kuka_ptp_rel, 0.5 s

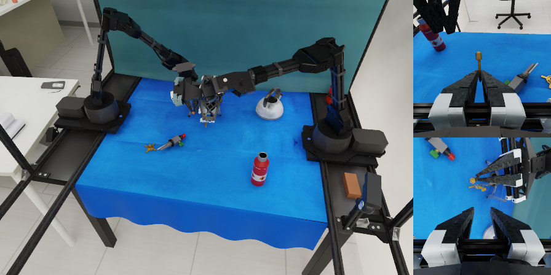R joints 24 20 -13 -41 82 19, -67 12 202, 56 29 -78, 79 10 60, 28. L joints 24 22 24 -72 81 145, -25 66 139, -90 -30 -32, -27 95 -16, 4. Camera -819 -128 792, 70 13 -70, 17 -99 -1

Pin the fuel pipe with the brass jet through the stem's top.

R: PTP_REL {A1 -0.56, A2 2.28, A3 -3.24, A4 0.32, A5 1.24, A6 -4.80}
R: GRIP(28.8)
L: PTP_REL {A1 0.10, A2 2.38, A3 -3.22, A4 -2.36, A5 2.61, A6 -0.05}
L: GRIP(0.0)
